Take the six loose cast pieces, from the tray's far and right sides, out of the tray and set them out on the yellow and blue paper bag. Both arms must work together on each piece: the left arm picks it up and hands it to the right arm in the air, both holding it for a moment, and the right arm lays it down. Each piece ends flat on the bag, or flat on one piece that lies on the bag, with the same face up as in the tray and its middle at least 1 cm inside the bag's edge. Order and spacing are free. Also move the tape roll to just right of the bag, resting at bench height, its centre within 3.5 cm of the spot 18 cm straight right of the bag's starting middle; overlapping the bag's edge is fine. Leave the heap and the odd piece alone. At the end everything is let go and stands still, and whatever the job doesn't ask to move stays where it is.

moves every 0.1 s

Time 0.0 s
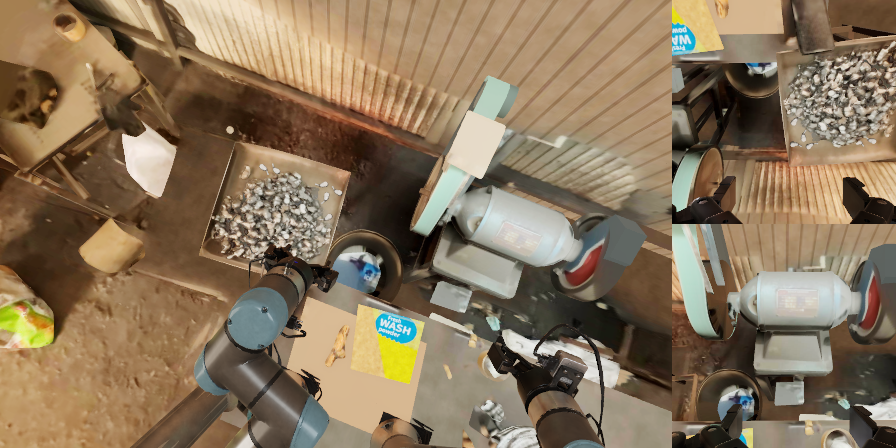C577 R599705234517588544593500464088 L491708280517590541408500538088

L500505504500500500460
L501511508500500500460
L502527520500502501460
L503541530500504502490
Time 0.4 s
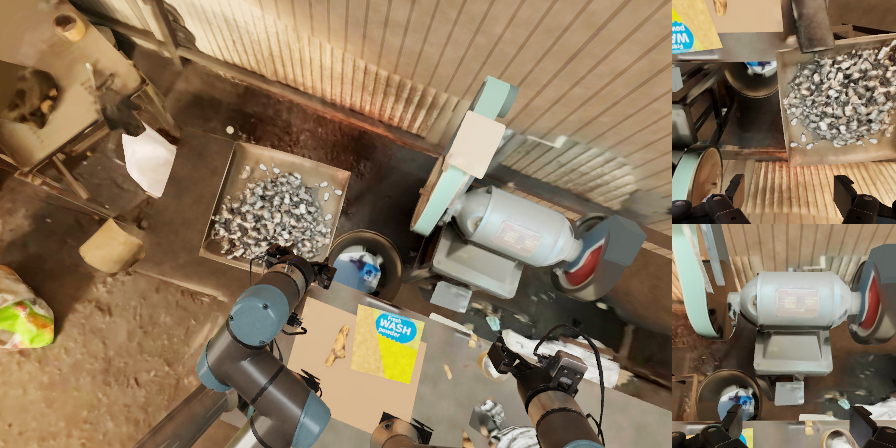C577 R599705234517588544593500464088 L491710282517590541408500538068

L504555541500521510460
L504566548501537518467
L504570550501554525479
L504572551501567530479
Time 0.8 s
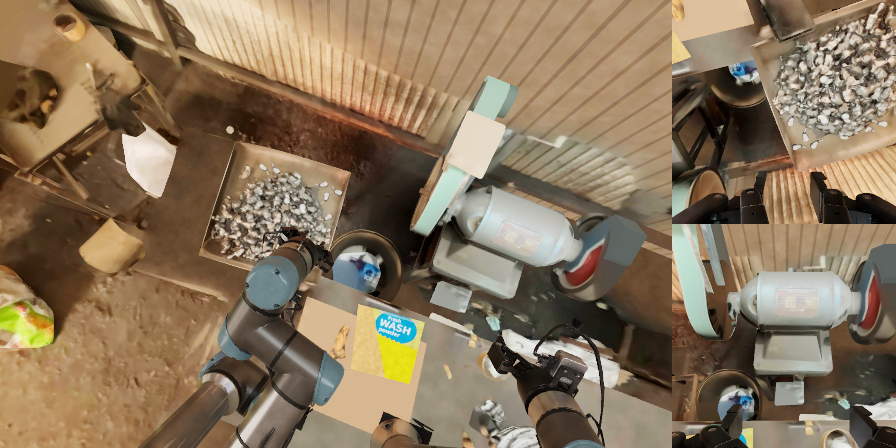C577 R599705234517588544593500464088 L492724293515591537422488561035

L503569548500576532487
L503566546499581532500
L503564545499585531500
L504561545498588530500
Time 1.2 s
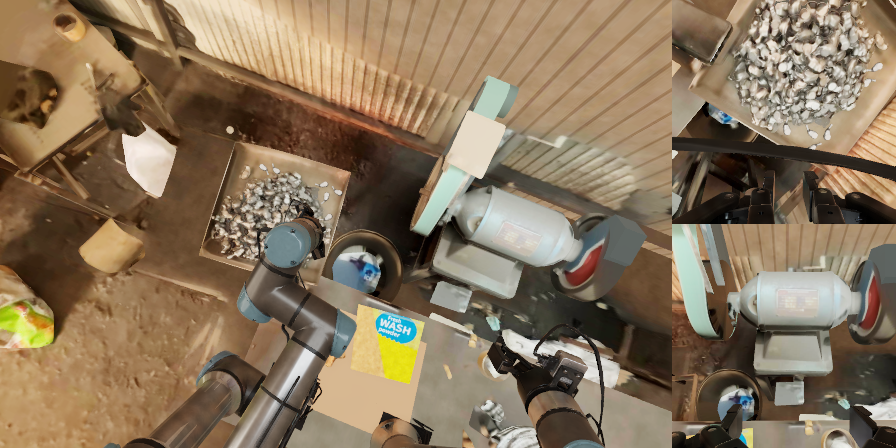C577 R599705234517588544593500464088 L493740303512595529475475593027

L504561545497592528500
L504561545496595527500
L504563546495598525500
L504565547494601523500
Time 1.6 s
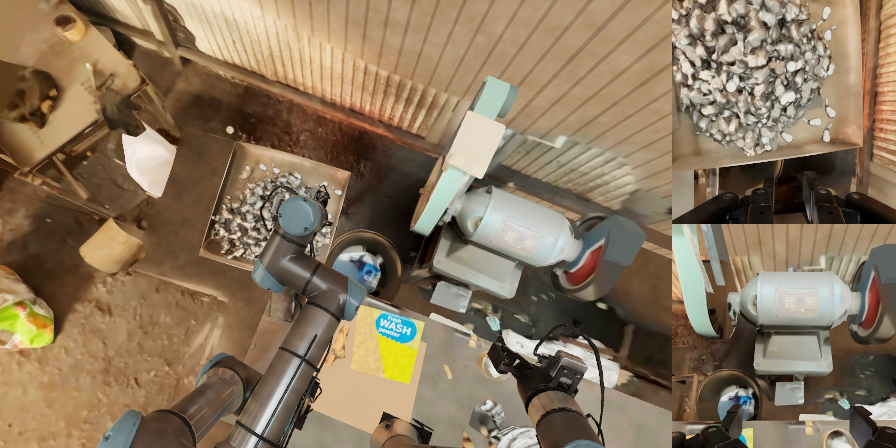C577 R599705234517588544593500464088 L494752312508598520541479589027

L504568550493603521500
L504572552492606519500
L505579557491607516500
L505585561490608514500
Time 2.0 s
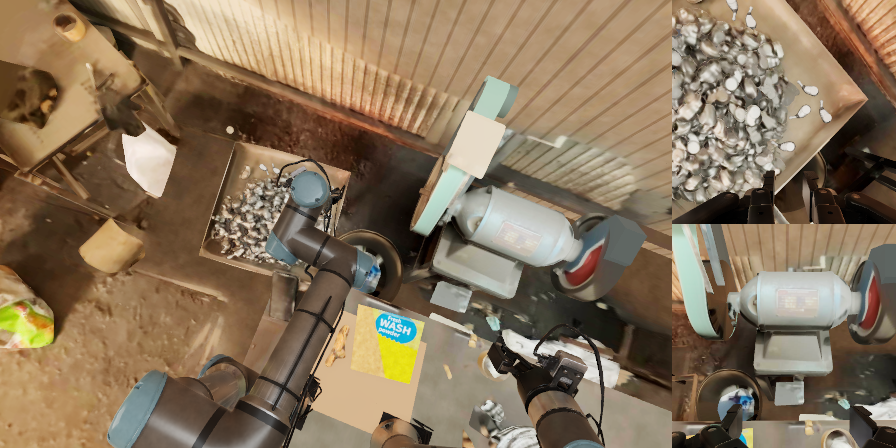C577 R599705234517588544593500464088 L495764322504599511590492544027

L505592565490595511500
L505597568491581508500
L505594565493562505500
L504588559495542503500
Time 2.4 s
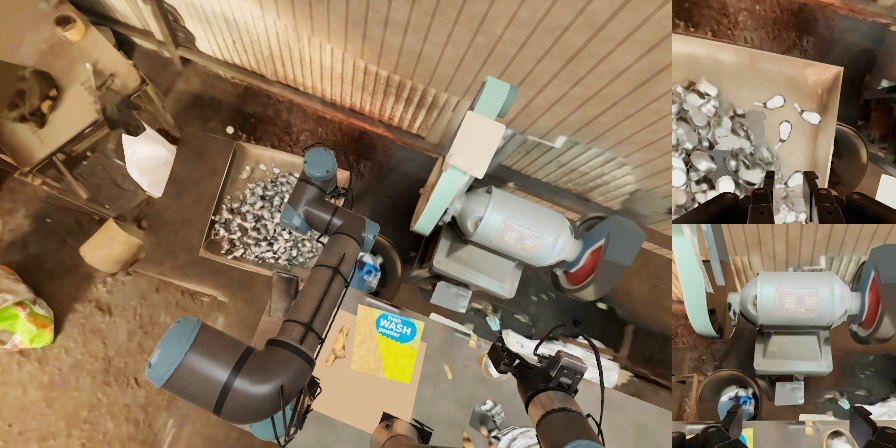C577 R599705234517588544593500464088 L496781334501600503599500487027

L503568544497525501500
L501549531498512501500
L501530519499506500500
L500517511
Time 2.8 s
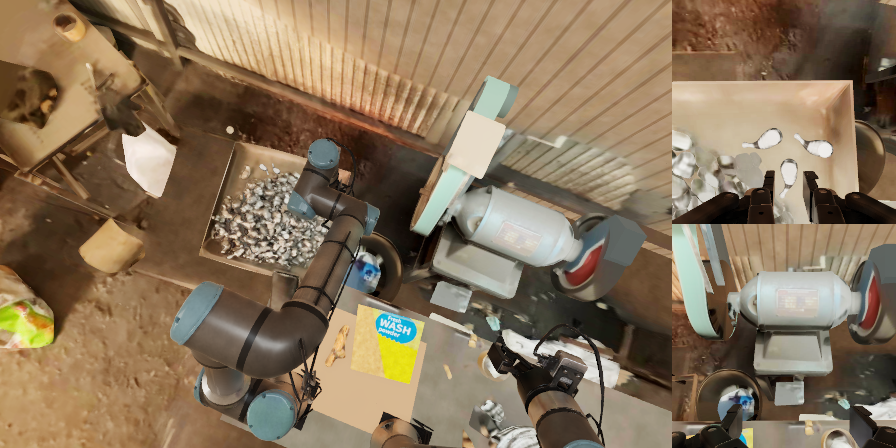C577 R599705234517588544593500464088 L497797344500600500595500467027

L500509506
L500504503
L500502502
hold
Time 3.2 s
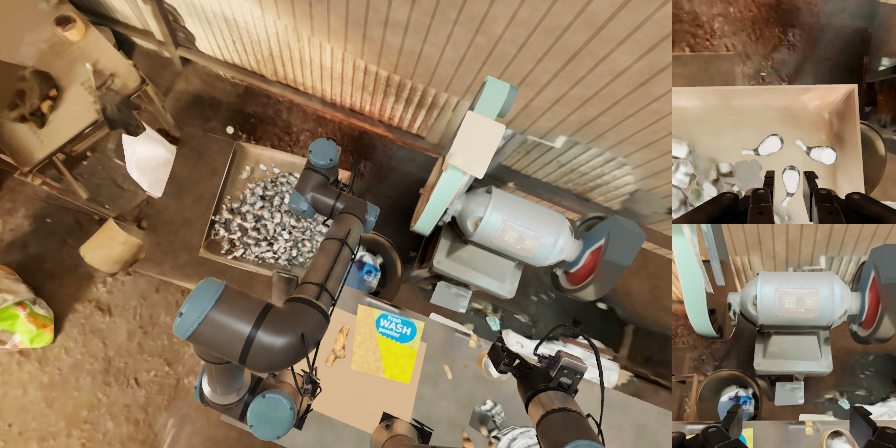C577 R599705234517588544593500464088 L497799345500600500594500467027

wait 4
L500503499
L501507497
L501511496
L501515495
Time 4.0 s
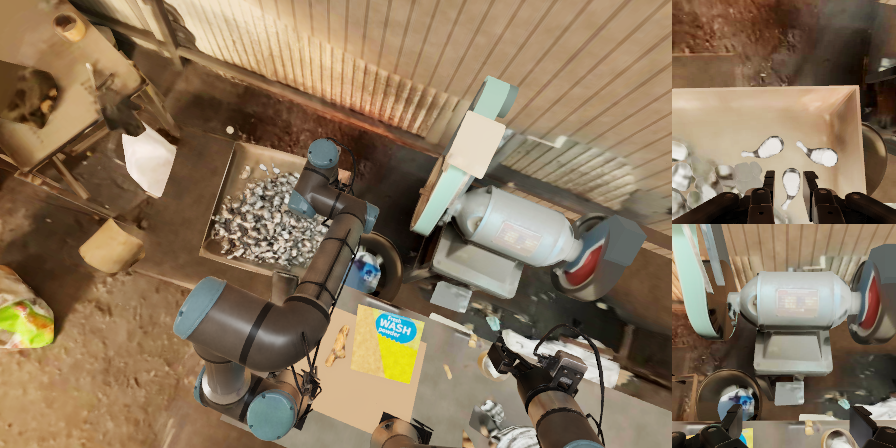C577 R599705234517588544593500464088 L497800345500600500594500466027

L502516494500501501500
L501514495
L501514496
L500515497
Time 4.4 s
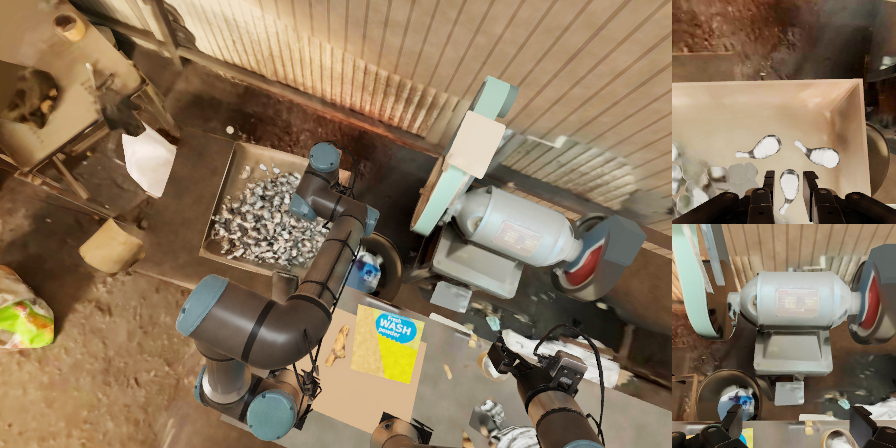C577 R599705234517588544593500464088 L497803344500600500594500466027

L500516498
L500514498
L500511499
L500507499
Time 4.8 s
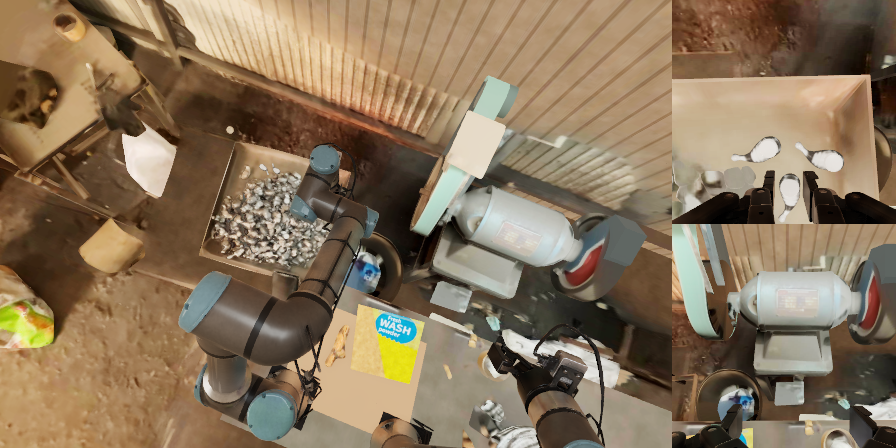C577 R599705234517588544593500464088 L497806344500600500594500466027

L500504499
L500503499
L500502498
L500502498
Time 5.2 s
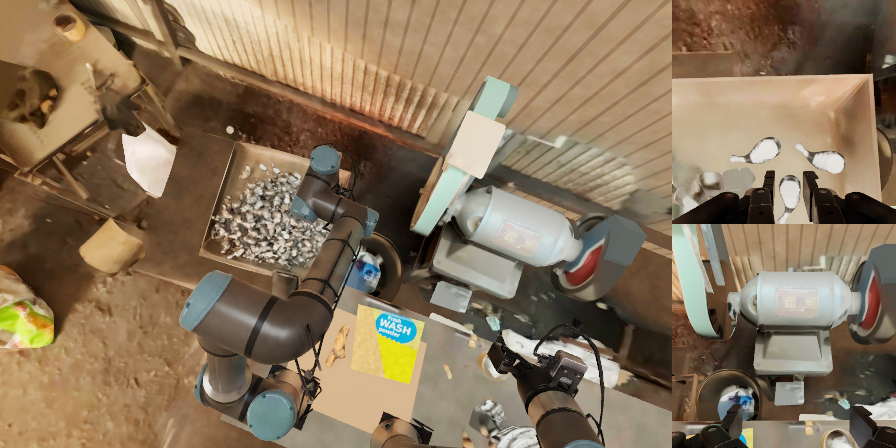C577 R599705234517588544593500464088 L497807344500600500594500466027

hold
hold
hold
hold
L500499501500500499474
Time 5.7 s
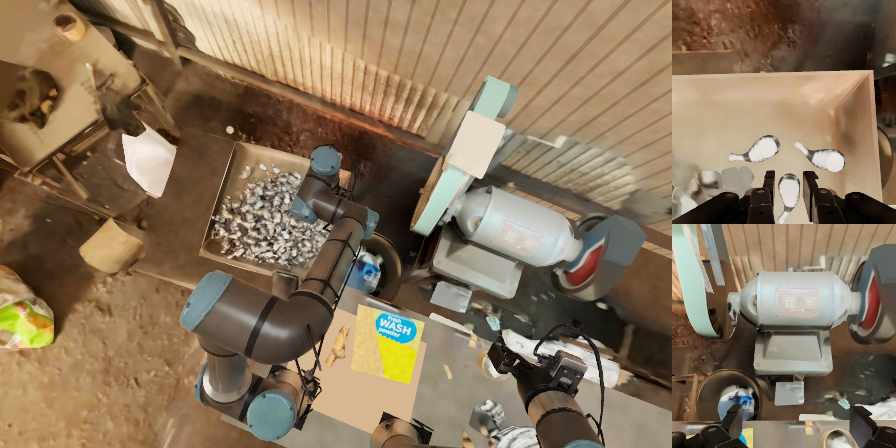C577 R599705234517588544593500464088 L497807344499600500594501466027

L500499501500500499474
L500499501500500499474
hold
L500499501500500500482
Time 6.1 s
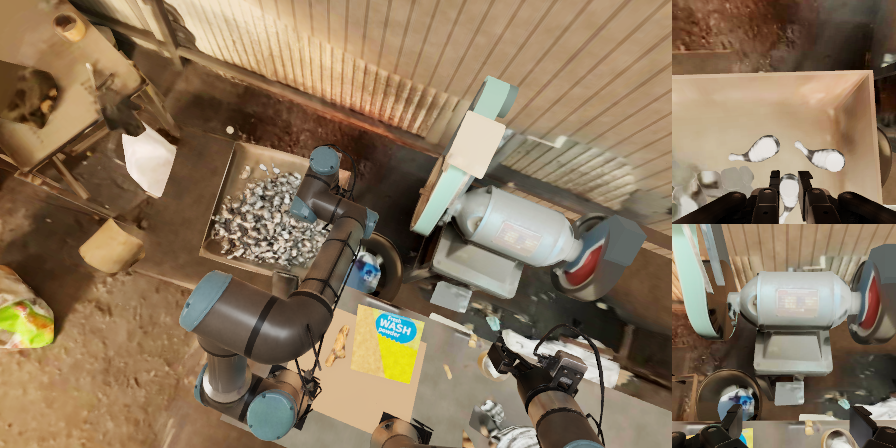C577 R599705234517588544593500464088 L497807344500600500594500466018

L500499501500500500483
L500499501500500500483
hold
R498502500500499500460 L500493499
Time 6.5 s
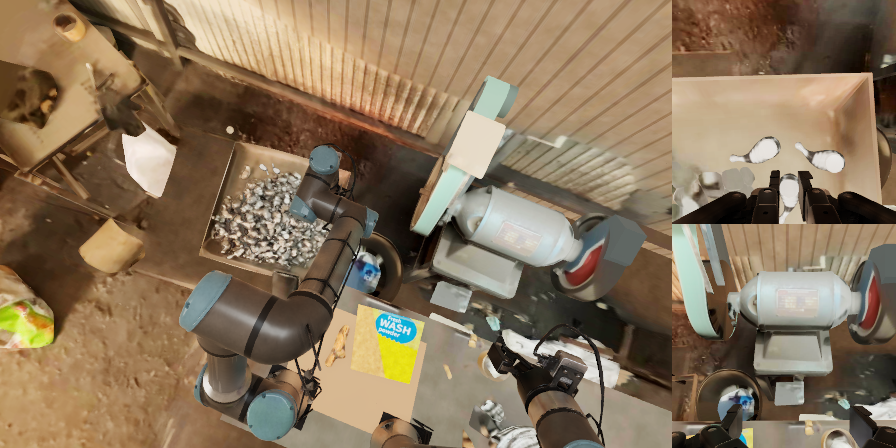C577 R599705234517588544593500464088 L497807344500600500594500466018

R496504500499498500460 L500486497
R491509501498496499460 L499473494
R486514501497493499490 L499459492
R480522502495488498460 L498454483500495499490
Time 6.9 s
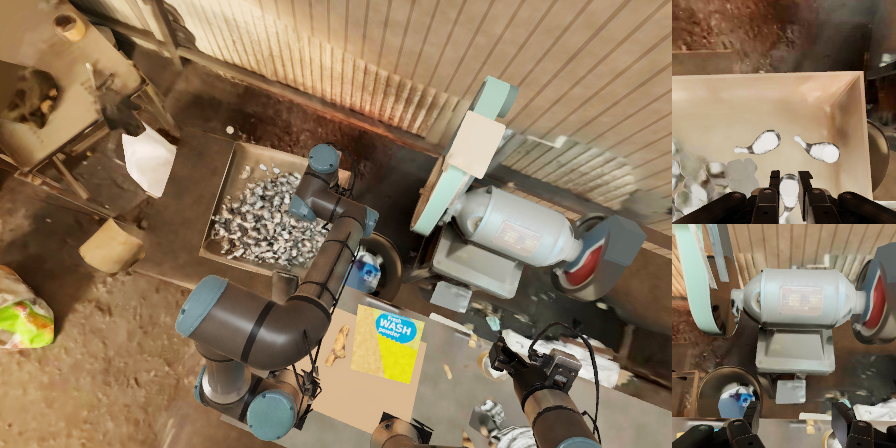C577 R597706234516589544594500466063 L497803343500600500594500466018

R475527502494484498471 L497453475500491498490
R468534502492477497485 L494457460500482496490
R462539503491471497486 L492463448500475495490
R457545503489463497494 L489469432498464493490
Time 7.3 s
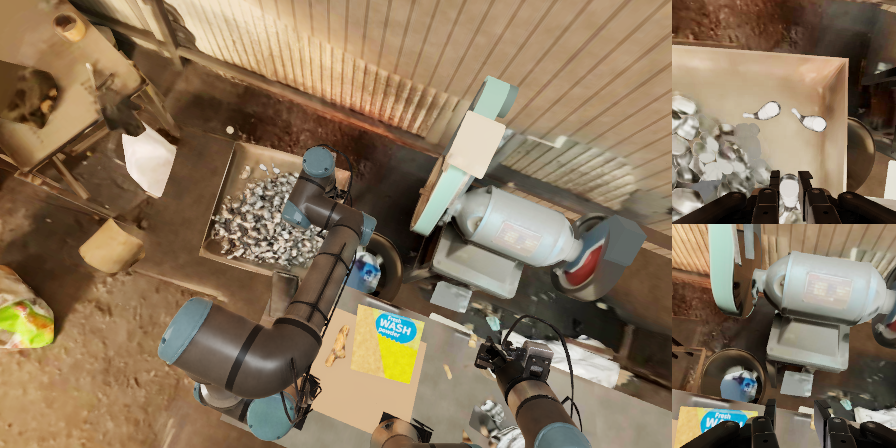C577 R591713235511591541598496480035 L496792337502600500597498475018

R453549503488457497500 L488474421497455491490
R451550504489452497500 L488480415496448489490
R450551504489449498500 L488484412494444488490
R451551504491446499500 L492488412493442487490
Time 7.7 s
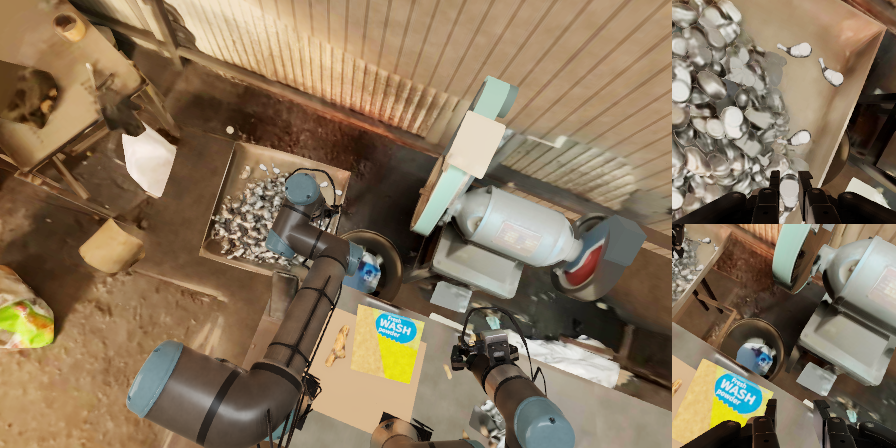C577 R578726236499594533597494523034 L493786315511599499598489519018

R451550504492445501500 L496490414491442487490
R451550503494445502500 L502492417490443487490
R451550503496444503500 L507494420488444488490
R451551503499445505500 L515495421487445488490
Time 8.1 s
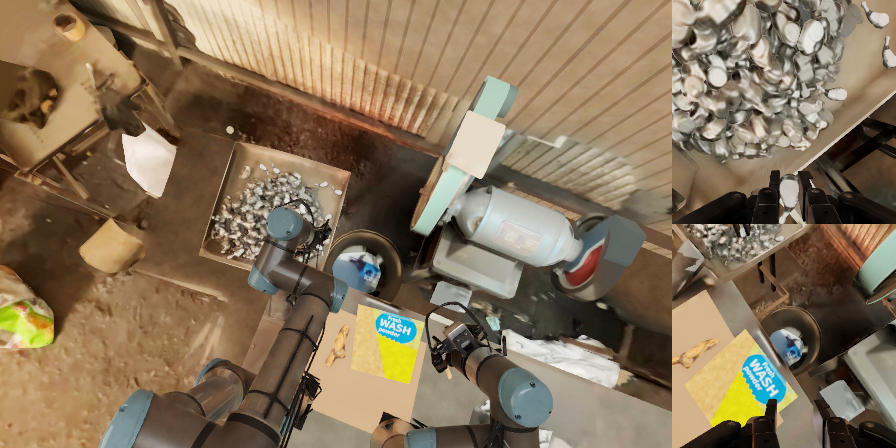C577 R567738237484596523577497564034 L493784295522597500576483563018

R450551504500445506500 L521496422486446488490
R449552504502447507500 L529497422484447488490
R448553504503449508500 L535497422483448488490
R448553504505453509500 L542498422483451489490
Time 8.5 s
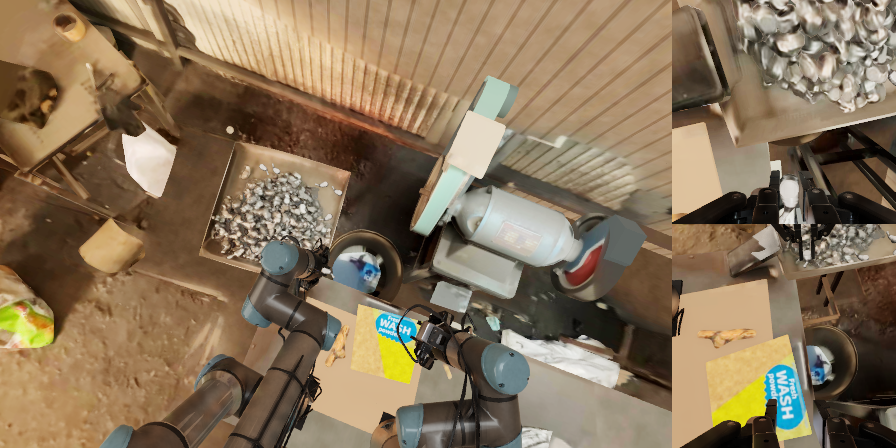C577 R555750239471595514541500591034 L499782277532595500539487591018

R449553503505458509500 L548499422483454489490
R451551503505467508500 L555499421486464491490
R453549503504475506500 L560500420489473493490
R457545503503484504500 L557500426493483496490
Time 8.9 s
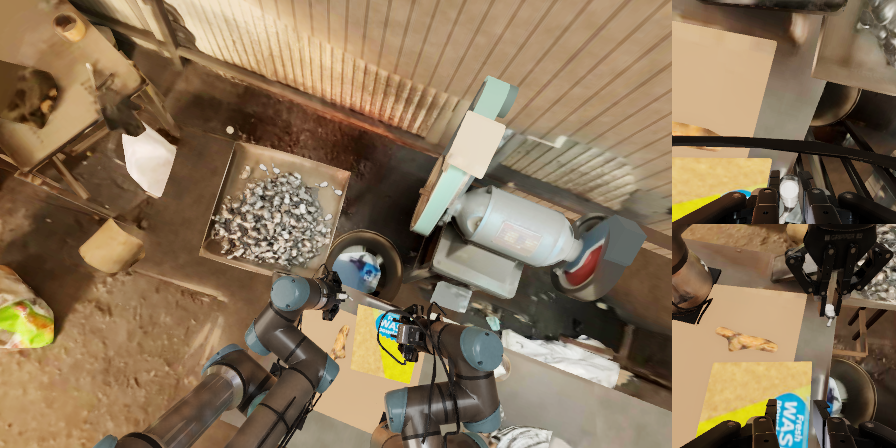C577 R543763240461592507513497599034 L512782258539592500507497600018

R460541503502491502500 L552501433495490497490
R467535502501495501500 L539501449498495499490
R472530502 L529501462499497499490
R479522501 L518501476
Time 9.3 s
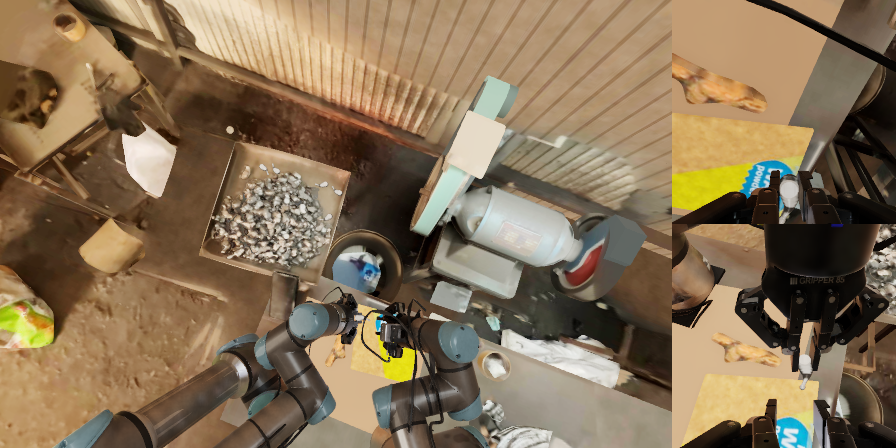C577 R535771240460591506507496600034 L522782245540592500501500600018

R485517501 L510501486
R490511501 L505501492
R494507500 L502501496
R497504500 L500501498
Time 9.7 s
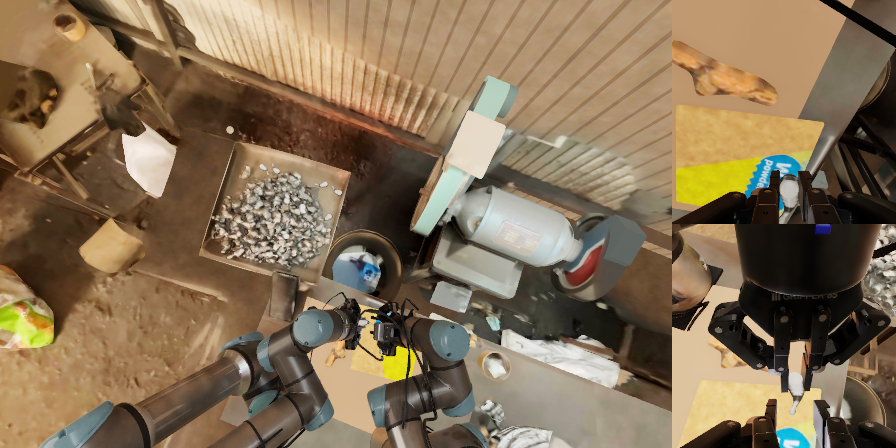C577 R531774241460591506507496600034 L524782242541591500500500600018

R499502500
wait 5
R498505500
R495510500
R494514500
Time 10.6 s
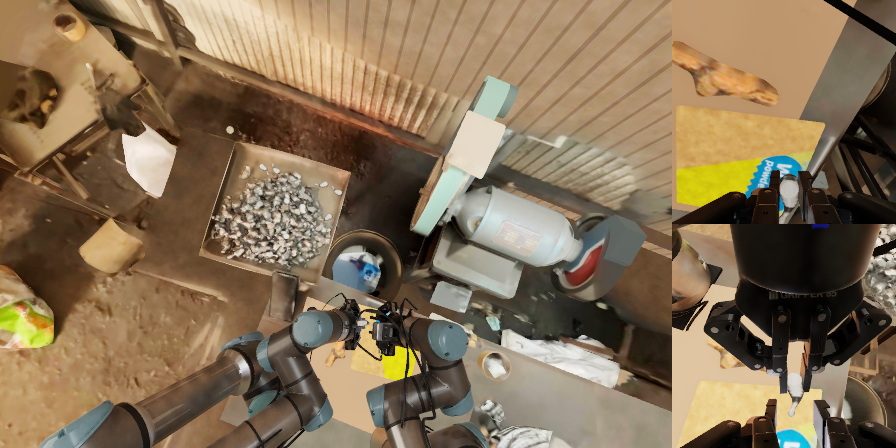C577 R531776241460591506507496600034 L524782242541591500500500600018

R493516500
R494512500
R496508500
R498504500
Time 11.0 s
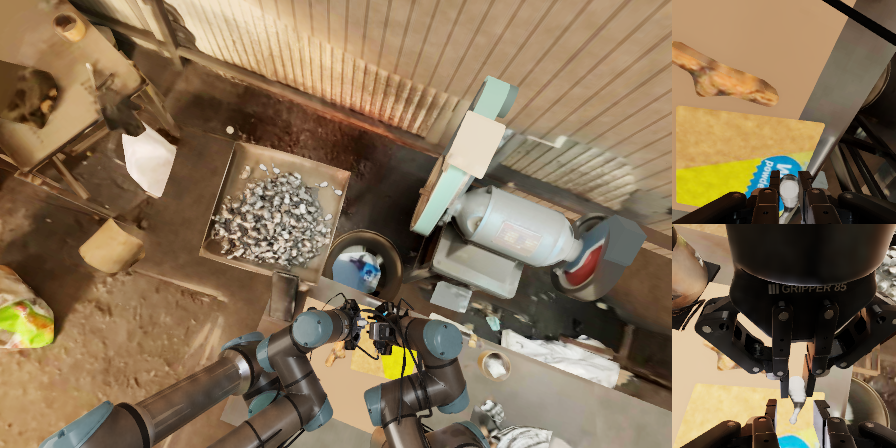C577 R529779241460591506507496600034 L524782242541591500500500600018

R499502500
hold
hold
R500500500500500500466
